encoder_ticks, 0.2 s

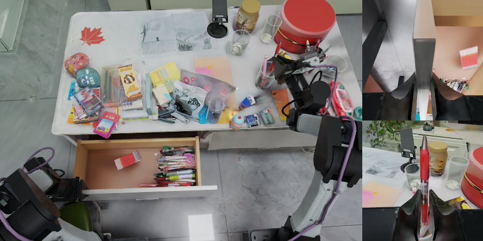R joints -14 126 65 73 -31 4, 572 -309 629, 94 30 17, 30 -95 2, 11. L joints 40 111 43 -21 0 -48, 200 395 395, 2 0 -100, 100 -3 2, 17. Camera 56 51 1362, 39 -2 -92, -6 -100 0
1888,3487,2784,2878,1694,2096,11,2508,3306,2532,1807,2053,1505,17

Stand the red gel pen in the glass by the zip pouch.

1883,3516,2763,2876,1678,2092,24,2514,3307,2533,1794,2050,1510,0
